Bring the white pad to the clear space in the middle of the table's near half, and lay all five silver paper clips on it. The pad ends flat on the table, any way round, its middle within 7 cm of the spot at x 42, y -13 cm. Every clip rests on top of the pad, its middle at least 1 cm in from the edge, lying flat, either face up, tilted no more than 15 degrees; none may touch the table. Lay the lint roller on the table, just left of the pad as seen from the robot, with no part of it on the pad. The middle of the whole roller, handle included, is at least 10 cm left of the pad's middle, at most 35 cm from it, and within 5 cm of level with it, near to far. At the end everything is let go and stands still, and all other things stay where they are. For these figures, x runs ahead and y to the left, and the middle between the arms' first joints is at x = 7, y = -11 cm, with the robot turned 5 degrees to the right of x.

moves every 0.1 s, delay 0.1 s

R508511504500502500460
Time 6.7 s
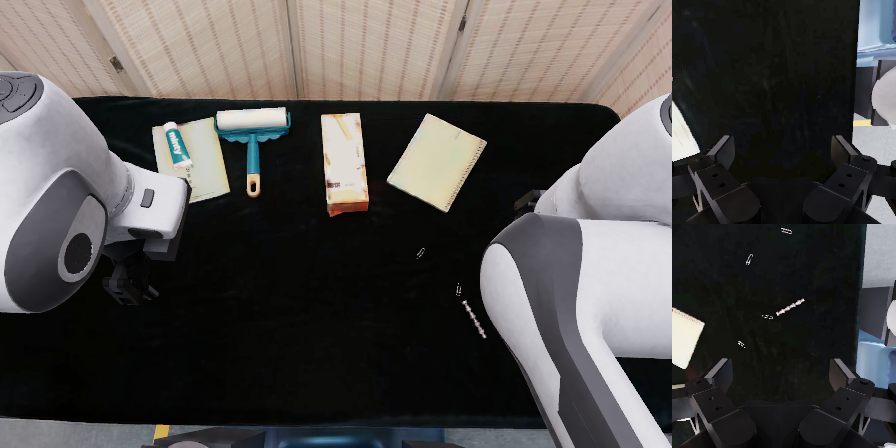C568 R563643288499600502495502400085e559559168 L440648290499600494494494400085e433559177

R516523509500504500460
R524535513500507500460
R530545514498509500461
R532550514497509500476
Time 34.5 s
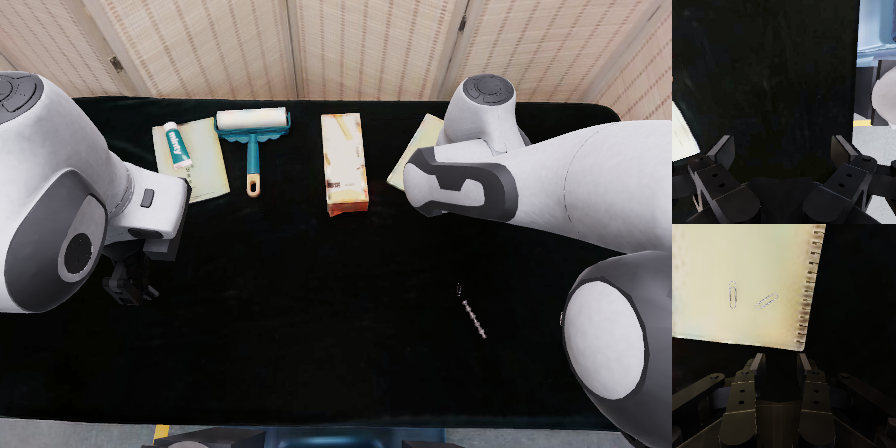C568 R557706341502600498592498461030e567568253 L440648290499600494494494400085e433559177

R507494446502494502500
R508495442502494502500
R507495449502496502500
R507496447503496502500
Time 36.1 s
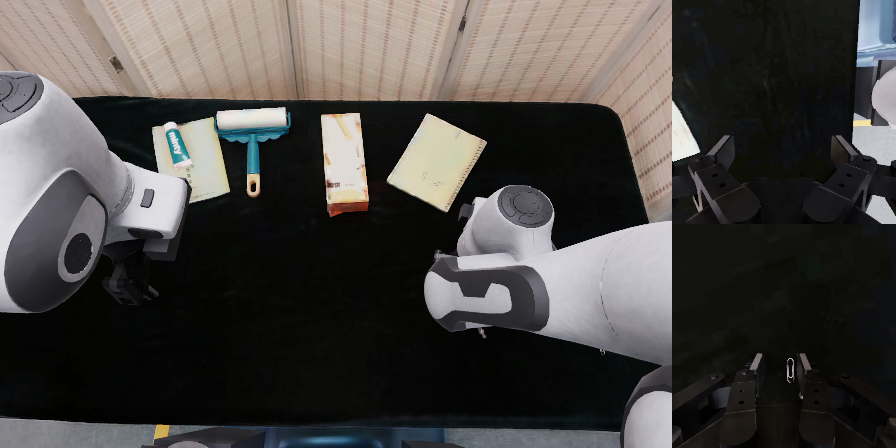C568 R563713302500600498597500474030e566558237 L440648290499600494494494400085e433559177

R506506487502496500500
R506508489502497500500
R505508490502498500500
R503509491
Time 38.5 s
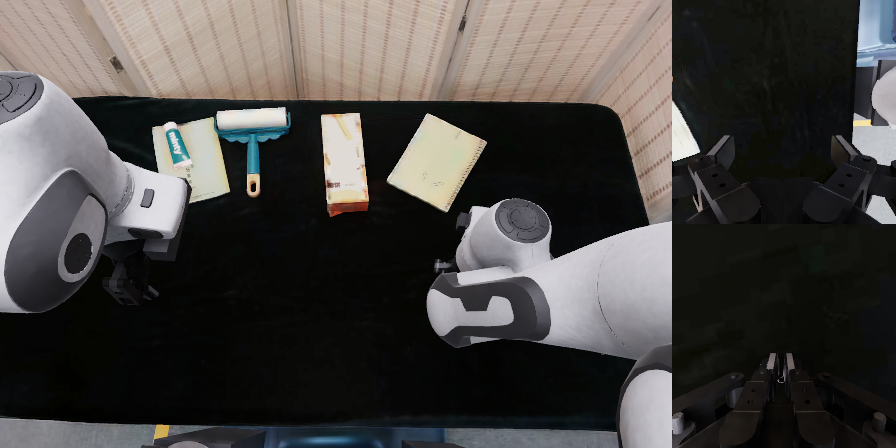C568 R563715301500600501597500477007e567559239 L440648290499600494494494400085e433559177

R504502491499500501493
R504502491
R504502491
R504502491
R504502491
R504487497
R503472503499499500493
R504459523499497500493
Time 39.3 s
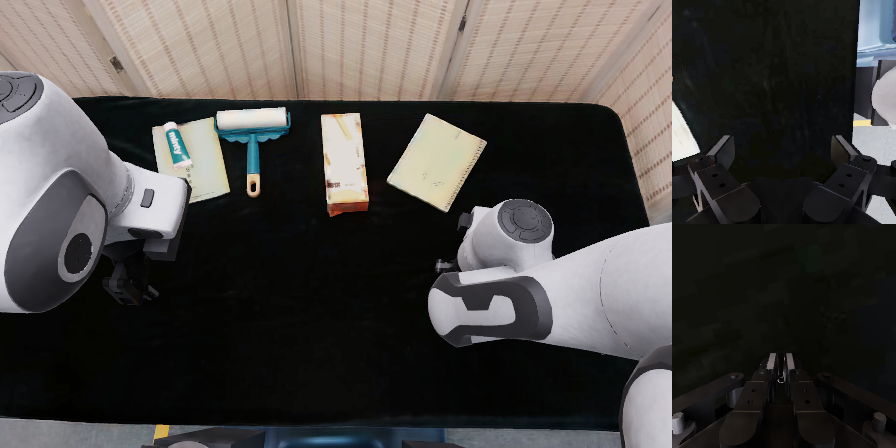C568 R563715301499600500597501476007e567559238 L440648290499600494494494400085e433559177

R504448544500496499493
R504451554501496499493
R502461556501496500493
R500472552500497501493
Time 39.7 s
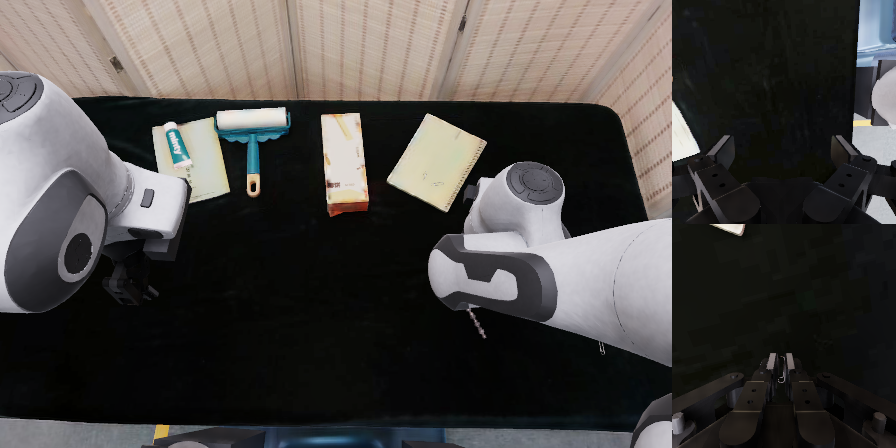C568 R565703314501600501598499479007e566557234 L440648290499600494494494400085e433559177

R499484537499497502493
R497491538498497502493
R496496541498497503493
R496496548498496502493
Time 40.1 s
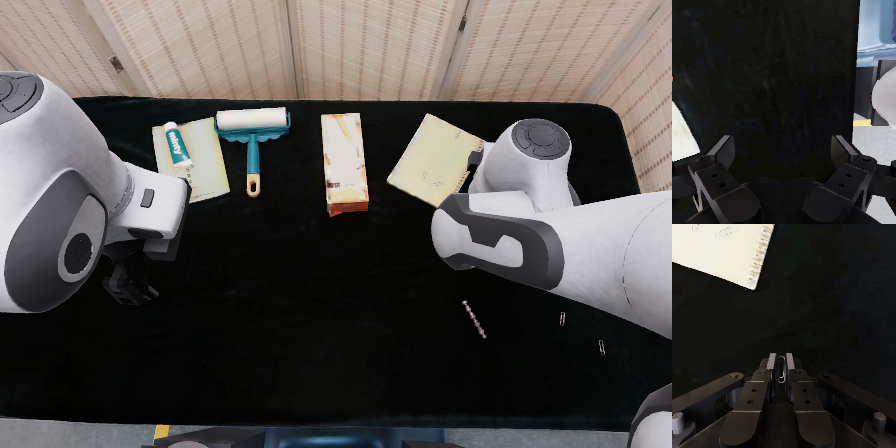C568 R566698325501600502598499479007e567558237 L440648290499600494494494400085e433559177

R496497542498496502493
R497498544498496501493
R498499546498495501493
R499499551499495500493
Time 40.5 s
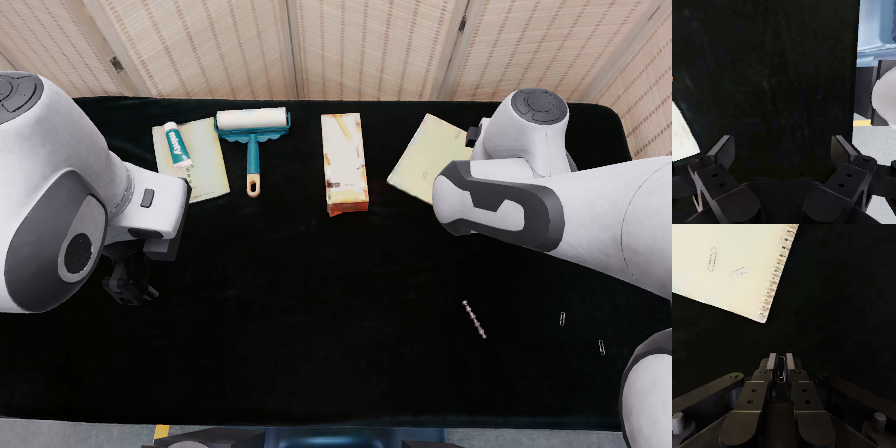C568 R566697336500600501598500481007e569562244 L440648290499600494494494400085e433559177

R499499543499496500493
R499502545499496500493
R500504546498496500493
R501505551498496500493
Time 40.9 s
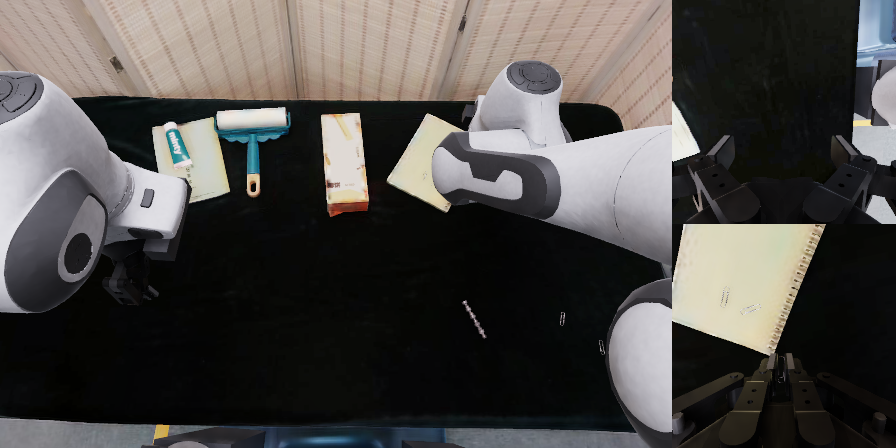C568 R566698348499600501598501483007e571567251 L440648290499600494494494400085e433559177

R500504543499496500493
R500509545499496500493
R500512543499495499493
R500513543499495499493
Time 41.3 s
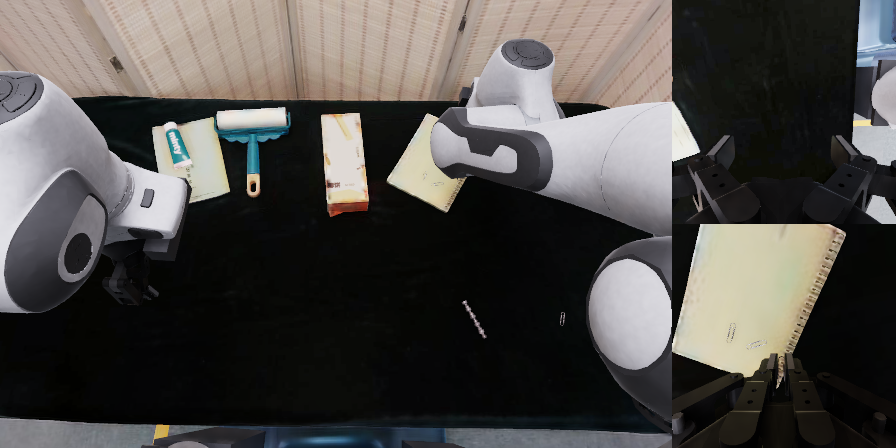C568 R566701359499600501599501484007e573574259 L440648290499600494494494400085e433559177

R500509535499496499493
R500511528499496500493
R500511522499495499493
R500511518499495499493
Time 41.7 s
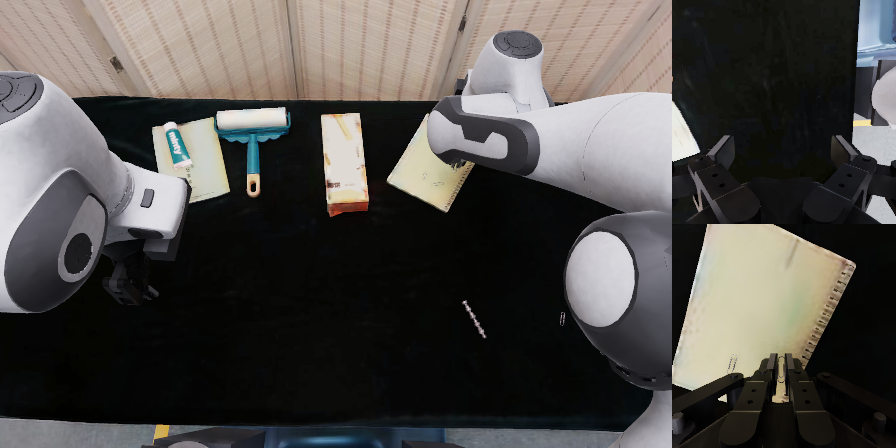C568 R566706367499600501599501485007e574580265 L440648290499600494494494400085e433559177

R500509515499495499493
R499507512499496499493
R499505510500497499493
R499503508500497499493
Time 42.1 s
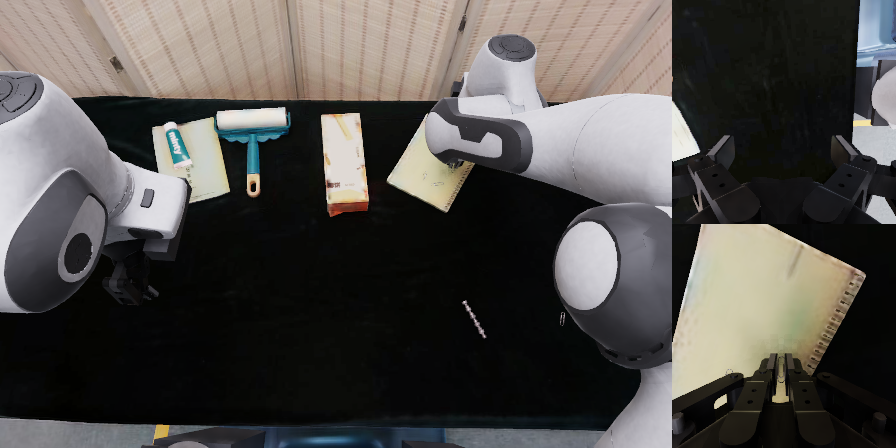C568 R567710368499600500599501487007e574584268 L440648290499600494494494400085e433559177

R499501508500497499493
R499501508501497499493
R499502509501497499493
R499501509501497499493
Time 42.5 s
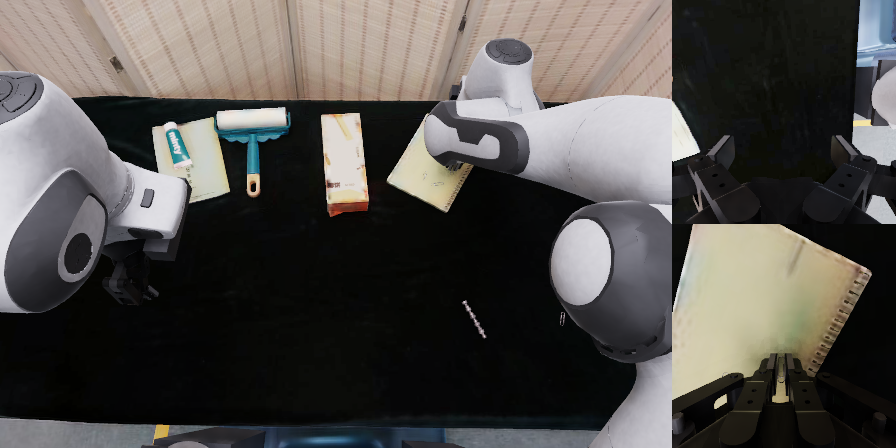C568 R567712368499600499599501487007e574585269 L440648290499600494494494400085e433559177

R499499510
R499497510
R499495510502498500493
R499494510502498500493
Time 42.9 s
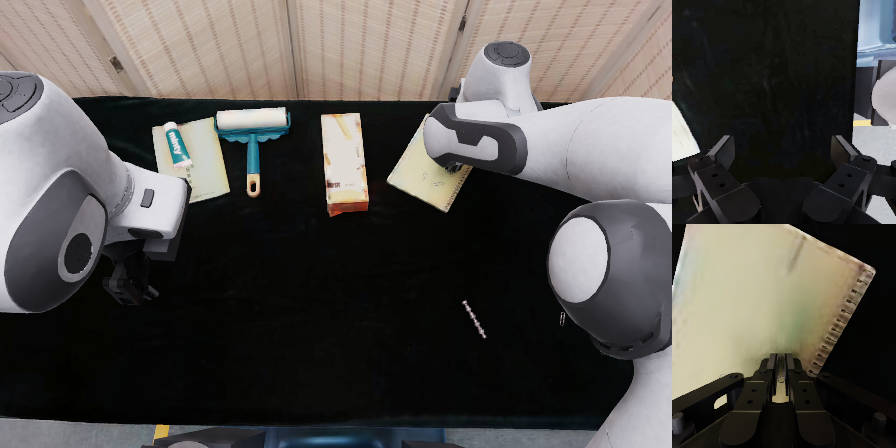C568 R567714368499600499599500487007e574586270 L440648290499600494494494400085e433559177

R498494510502498500493
R498494509
R498494509
R498494509
R498494509
R498494509
R498495508
R498497506
R499499503
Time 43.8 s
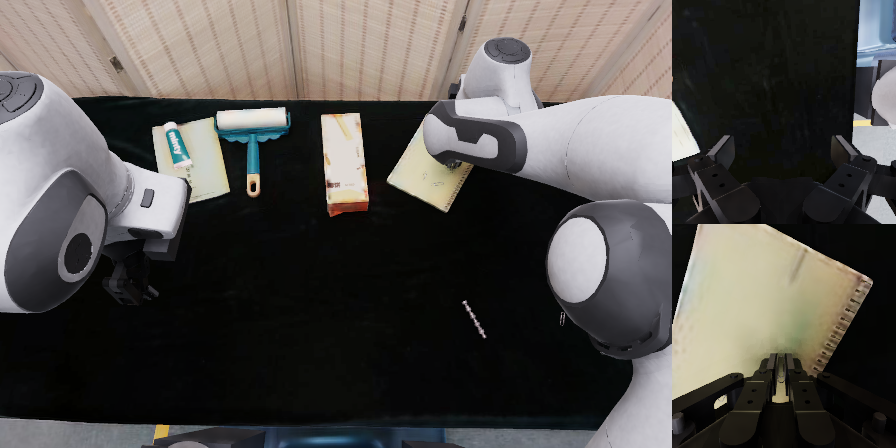C568 R566712370500600501599501488007e574586270 L440648290499600494494494400085e433559177

hold
R501502499
R501502499
hold
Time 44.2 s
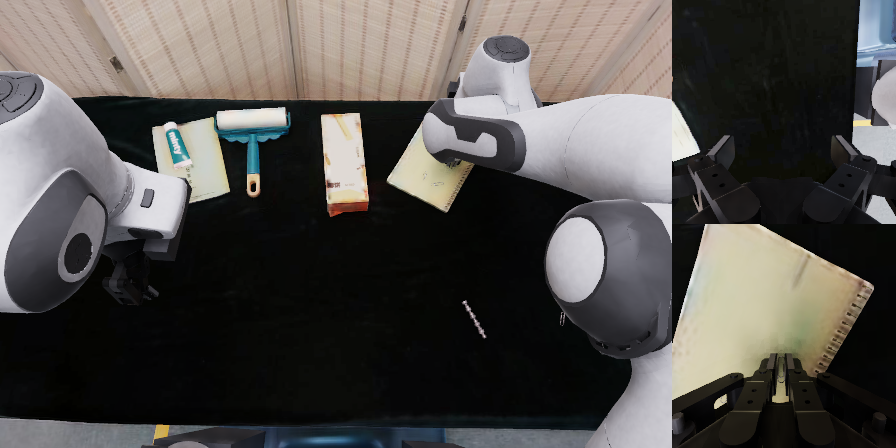C568 R566712370500600501599501489007e574586270 L440648290499600494494494400085e433559177

hold
hold
hold
R500500499499500500527
R500500499499500500527
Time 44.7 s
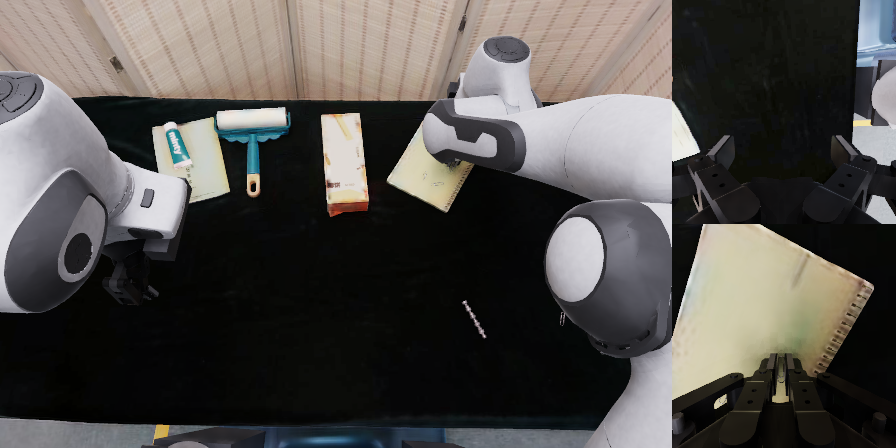C568 R566712371500600501599501489007e574587270 L440648290499600494494494400085e433559177

R500500499499500500527
R500500499499500500516
hold
hold
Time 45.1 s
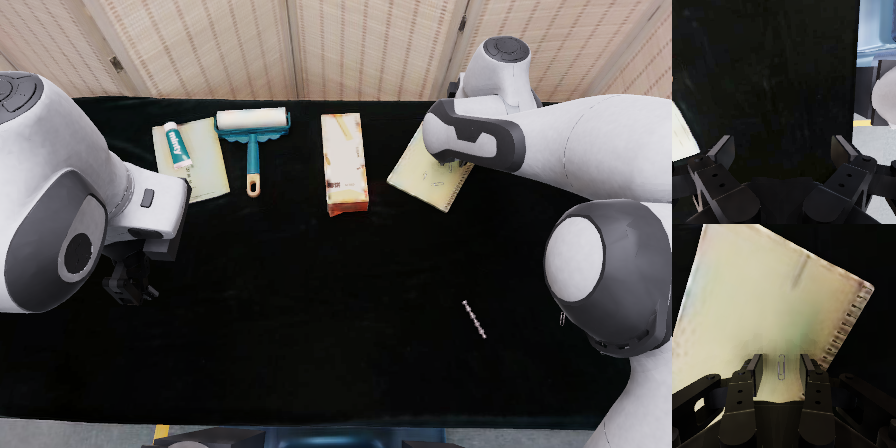C568 R566712371500600501599500489034e574587270 L440648290499600494494494400085e433559177

hold
hold
hold
hold
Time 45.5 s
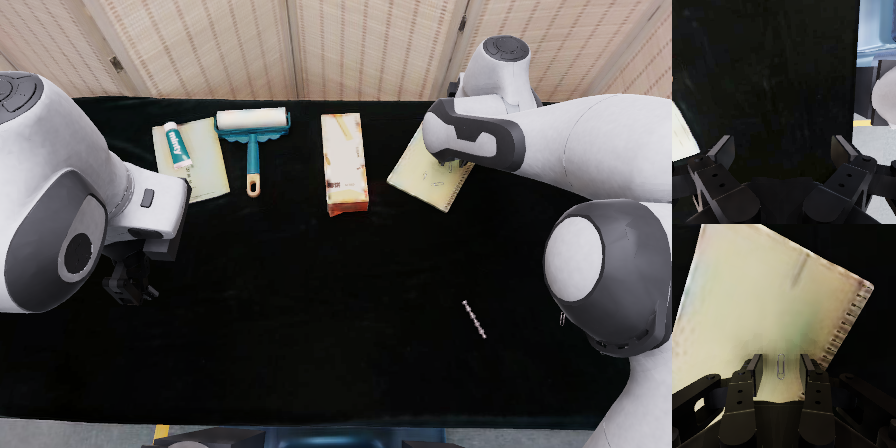C568 R566712370500600500599500489034e574587270 L440648290499600494494494400085e433559177

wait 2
R498489508502499500500
R497479517503498500500
R495477530504497500540
R493478539505497500540
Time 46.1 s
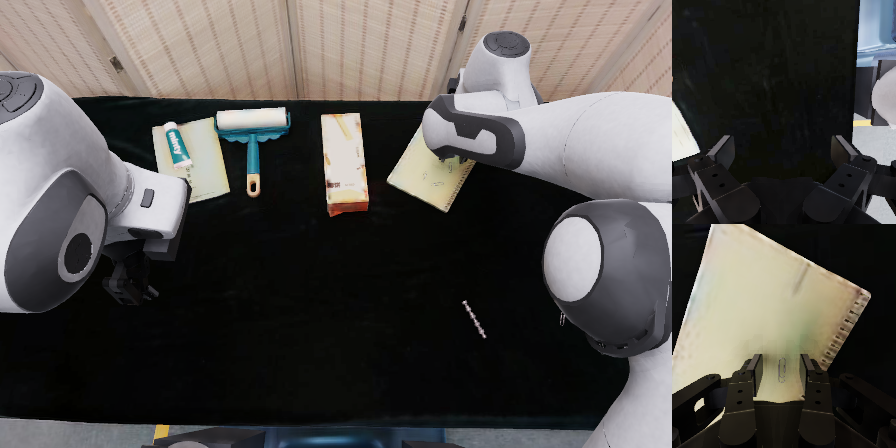C568 R566709374500600502600500491035e573587271 L440648290499600494494494400085e433559177

R491484546505497500540
R492493536503498501538
R492502538503498501526
R493506542504498501514
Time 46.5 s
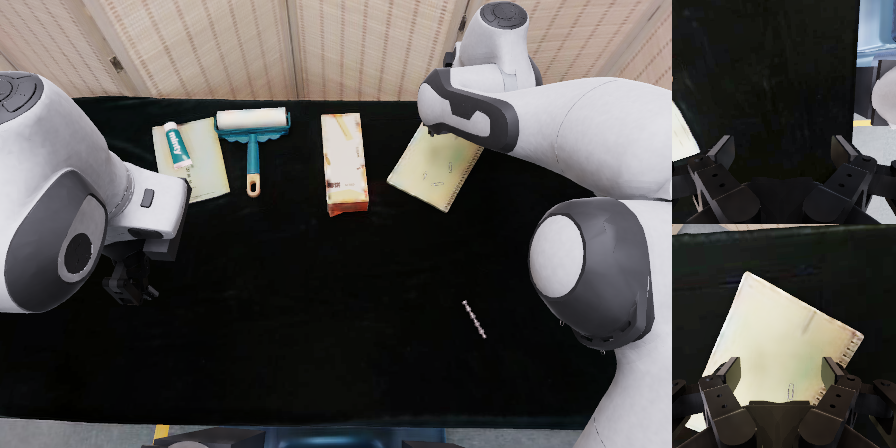C568 R564704385500600506600500493083e571591274 L440648290499600494494494400085e433559177

R493507548505498501500
R496506539504498500500
R496509540504498500500
R497511539504498499500
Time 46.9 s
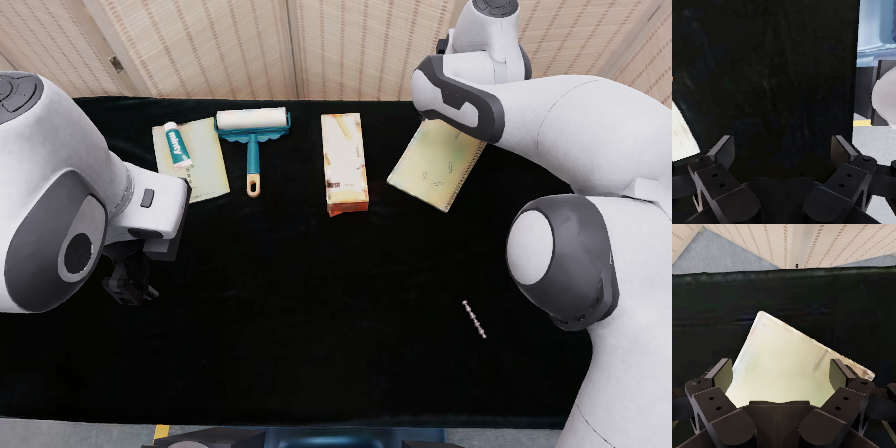C568 R561706396499600510600502496085e570601278 L440648290499600494494494400085e433559177

R498512538504497499500
R499510532504498499500
R500513525505498498500
R502514518505498498500
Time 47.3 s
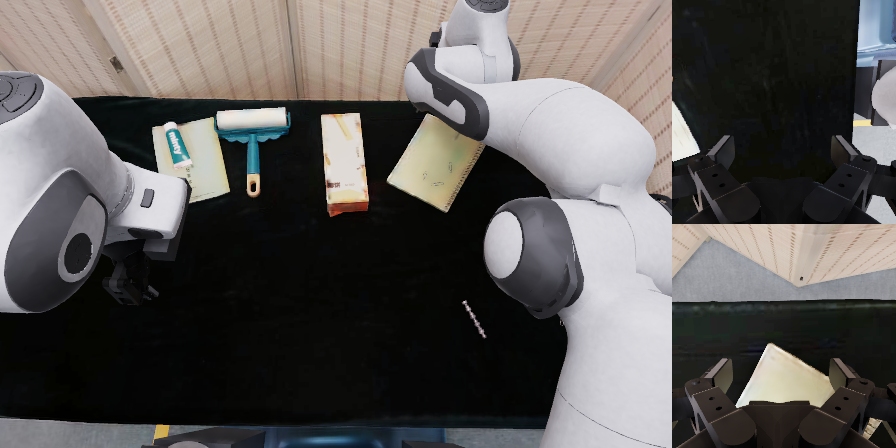C568 R559709404498599513600502498085e568610282 L440648290499600494494494400085e433559177

R503513514505498498500
R503511512506498498500
R504507508505499498500
R504504504504499498500
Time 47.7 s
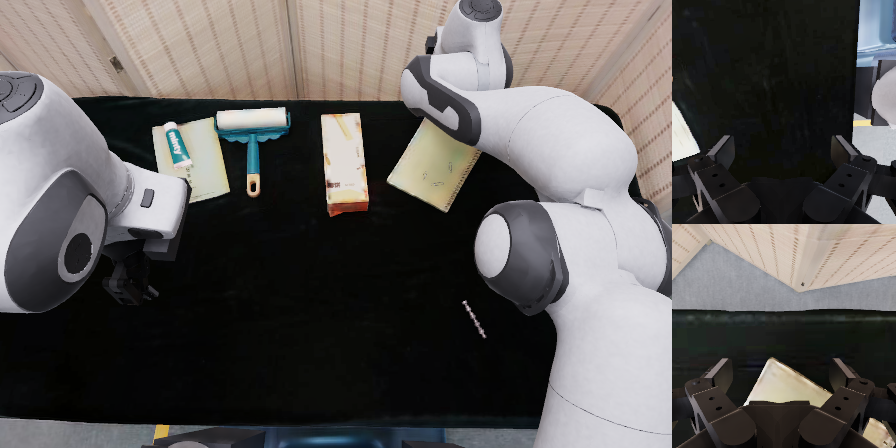C568 R559714405499599515600501500085e568614283 L440648290499600494494494400085e433559177

R503502500503499499500
R503502497503499499500
R503502495503500499500
R503501495503500499500
